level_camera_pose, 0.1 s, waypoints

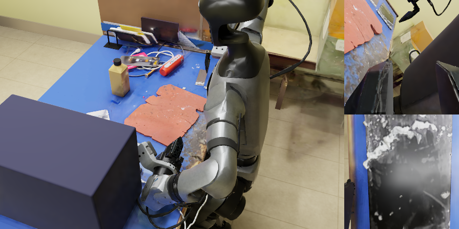R 169 750 1035, -12 92 -37, -94 1 33, 79. L 10 692 635, 30 -2 95, 54 -82 -19, 28. Camera 783, 0 68 73, 100 0 0
R542687509488592463406501533079 L502673409530498595554418481028

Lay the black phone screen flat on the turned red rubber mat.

R543688510489593464406502533080 L502673409530498595553417481028
